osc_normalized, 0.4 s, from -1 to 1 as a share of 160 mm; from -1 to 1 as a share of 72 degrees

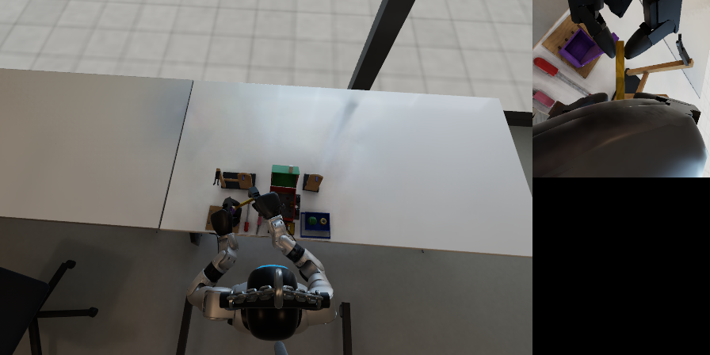R 354 71 171, 33 65 -68, 66 36 66, 27, tips -30 65 134, -29 96 126, -56 39 53. L 327 127 164, 69 -57 -45, 70 37 61, 9, tips 28 75 125, 28 91 122, 58 42 50. Camera 26 15 1137, 40 1 -92, 3 -100 0

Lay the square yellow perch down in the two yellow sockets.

[0.019, 0.042, -0.044, 0.000, 0.000, 0.000, 0.51, 0.000, 0.000, 0.000, 0.000, 0.000, 0.000, 0.000, 0.000, 0.000, 0.000, 0.000, 0.000, 0.000, 0.000, 0.000, 1.00, 0.000, 0.000, 0.000, 0.000, 0.000, 0.000, 0.000, 0.000, 0.000]
